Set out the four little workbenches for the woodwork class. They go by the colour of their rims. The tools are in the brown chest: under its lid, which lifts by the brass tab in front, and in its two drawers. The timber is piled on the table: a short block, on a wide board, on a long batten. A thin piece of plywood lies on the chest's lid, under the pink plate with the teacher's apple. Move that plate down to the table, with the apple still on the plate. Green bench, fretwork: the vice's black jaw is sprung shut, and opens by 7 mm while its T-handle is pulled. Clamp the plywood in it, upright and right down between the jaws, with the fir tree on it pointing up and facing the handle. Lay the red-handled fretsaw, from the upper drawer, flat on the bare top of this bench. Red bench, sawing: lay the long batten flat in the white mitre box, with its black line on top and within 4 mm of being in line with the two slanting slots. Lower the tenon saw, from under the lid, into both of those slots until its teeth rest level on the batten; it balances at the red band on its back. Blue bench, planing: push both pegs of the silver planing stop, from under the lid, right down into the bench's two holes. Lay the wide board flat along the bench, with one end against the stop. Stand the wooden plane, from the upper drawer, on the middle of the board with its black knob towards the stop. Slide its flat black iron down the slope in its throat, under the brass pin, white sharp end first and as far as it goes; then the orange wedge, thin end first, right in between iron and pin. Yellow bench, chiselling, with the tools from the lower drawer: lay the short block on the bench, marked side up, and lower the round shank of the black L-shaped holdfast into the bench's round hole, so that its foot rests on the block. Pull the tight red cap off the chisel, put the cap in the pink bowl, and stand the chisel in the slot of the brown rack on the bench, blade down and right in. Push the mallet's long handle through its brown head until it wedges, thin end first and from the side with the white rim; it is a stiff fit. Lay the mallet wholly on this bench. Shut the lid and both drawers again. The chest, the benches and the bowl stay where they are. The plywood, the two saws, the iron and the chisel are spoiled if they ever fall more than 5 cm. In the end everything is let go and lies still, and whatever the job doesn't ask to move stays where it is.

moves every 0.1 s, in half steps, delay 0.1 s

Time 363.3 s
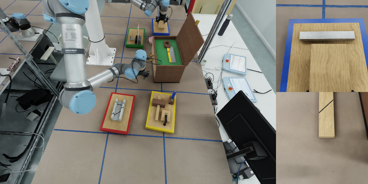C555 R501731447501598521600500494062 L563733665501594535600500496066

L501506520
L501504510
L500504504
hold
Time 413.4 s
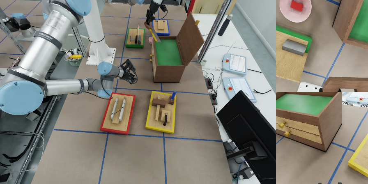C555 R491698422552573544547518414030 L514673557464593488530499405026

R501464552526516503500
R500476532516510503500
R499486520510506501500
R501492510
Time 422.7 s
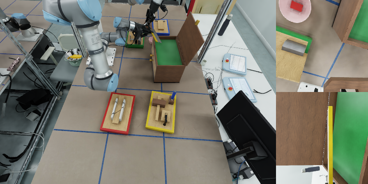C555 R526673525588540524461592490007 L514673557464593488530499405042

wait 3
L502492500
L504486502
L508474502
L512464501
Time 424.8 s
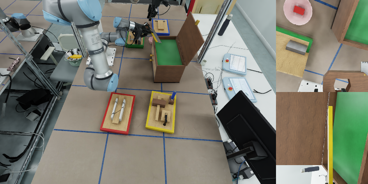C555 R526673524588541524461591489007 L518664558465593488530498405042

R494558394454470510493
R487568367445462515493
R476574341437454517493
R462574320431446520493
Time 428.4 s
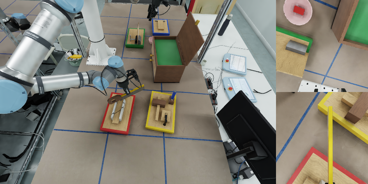C555 R477710390514599502545495411007 L518664558465593488530498405042

R401520371495470524493
R417514398497476520493
R438510427499482514493
R460506454501490510493
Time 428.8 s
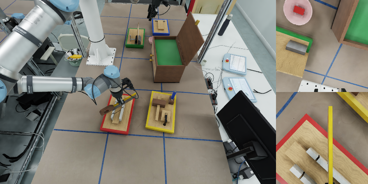C555 R465713374503600500557498418007 L518664558465593488530498405042

R477504473500494506493
R487504485
R493504490
R498504494
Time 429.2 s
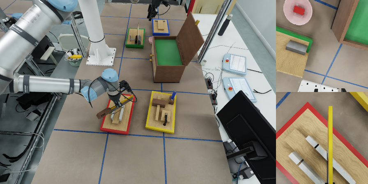C555 R461713370500600501560500420007 L518664558465593488530498405042

R498502496
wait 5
R500506500
R500510500
R500514500
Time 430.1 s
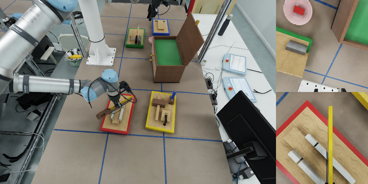C555 R461714369500600500560500420007 L518664558465593488530498405042

R500516502500500498493
R500514502
R502514504
R500512502
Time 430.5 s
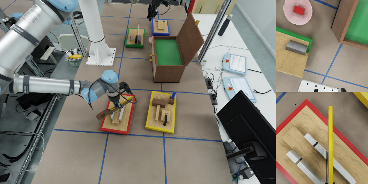C555 R461715369500600500560500420007 L518664558465593488530498405042

R500512502
R500512502
R500512502
R500510502
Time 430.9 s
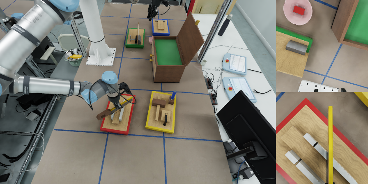C555 R460717369500600500560500420007 L518664558465593488530498405042

R502510502
R502508502
R502508504
R502508504
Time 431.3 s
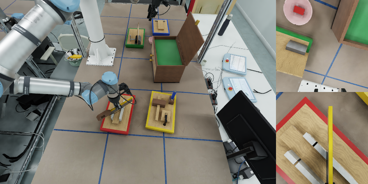C555 R460718369500600500560500420007 L518664558465593488530498405042

R502506504
R502506504
R502506504
R502506504
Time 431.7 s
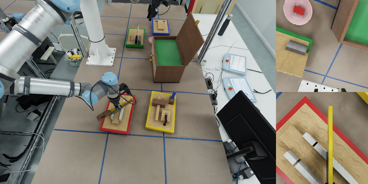C555 R460719369500600500560500420007 L518664558465593488530498405042

R502506502
R502506502
R502506502
R502506504
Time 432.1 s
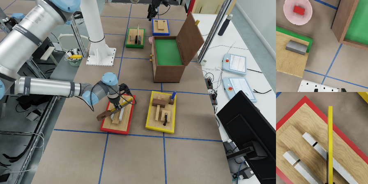C555 R460720369500600500560500420007 L518664558465593488530498405042

R502506504
R502504504
R502502504
hold
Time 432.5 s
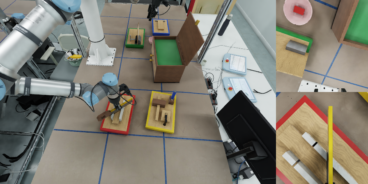C555 R460720369500600500560500420007 L518664558465593488530498405042

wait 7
R500502498
R500504498
R500506498
R500508500
R500510500
R500510500
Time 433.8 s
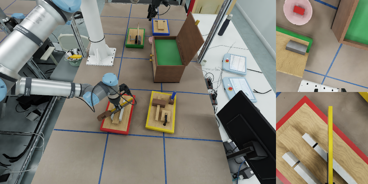C555 R461721369501600500560500420007 L518664558465593488530498405042

R500510500
R500508500
R500508500
R500508500
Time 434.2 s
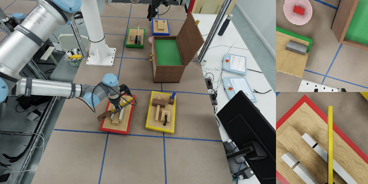C555 R461722369501600500560500420007 L518664558465593488530498405042

R500506500
R500506500
R500506500
R500504500
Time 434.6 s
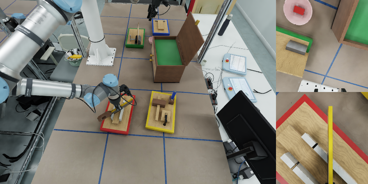C555 R461723369501600500560500420007 L518664558465593488530498405042

R500504498
hold
hold
R498502498500500500523
R498502498500500500523
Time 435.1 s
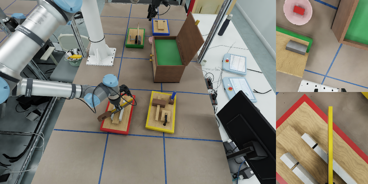C555 R461723369501600501560500420007 L518664558465593488530498405042

R498502498500500500523
R498502498500500500523
R500500500500500500512
hold
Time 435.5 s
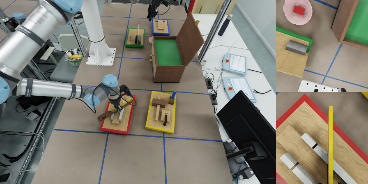C555 R461723369501600501560500420030 L518664558465593488530498405042

hold
hold
hold
hold
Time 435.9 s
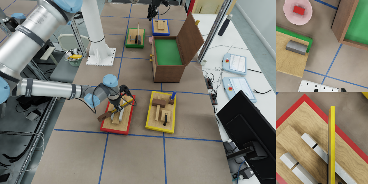C555 R461723369501600500560500420030 L518664558465593488530498405042

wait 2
R500488500
R500478500
R500466500
R498458500
R498462500
R498462500
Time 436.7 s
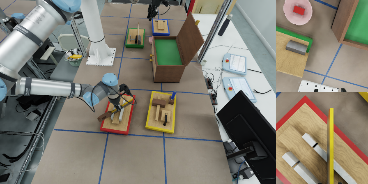C555 R461720369501600500560500420030 L518664558465593488530498405042

R500460500
R500470500
R500478500
R500488500
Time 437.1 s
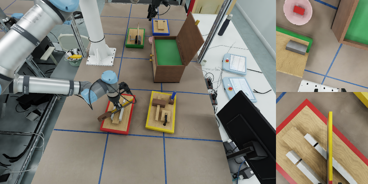C555 R461716369501600500560500420030 L518664558465593488530498405042

R500494500
hold
hold
R513498509500502498500
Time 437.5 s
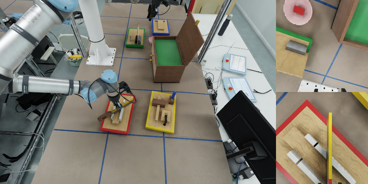C555 R461715369501600500560500420030 L518664558465593488530498405042

R550492533502506492500
R602480573503512486500
R662460616505518476500
R713434659508524468500
R677440635507520474500
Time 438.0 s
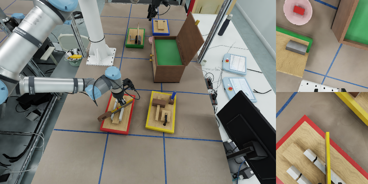C555 R471712376506600501557498418030 L518664558465593488530498405042

R699412658510524469500
R708384675512526465500
R666400641511522471500
R673372657514524469500
